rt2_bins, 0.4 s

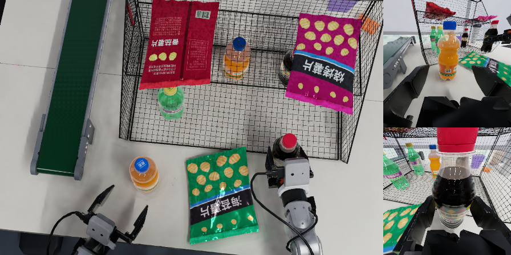R 405 -117 103, 90 35 -25, 36 -93 0, 57. L 220 177 83, 96 -28 -4, -28 -96 1, 81. Camera 31 -13 1328, 29 8 -95, 26 -97 0

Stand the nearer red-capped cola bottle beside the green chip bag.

0 95 114 128 128 128 129 204 128 128 128 128 128 128 2
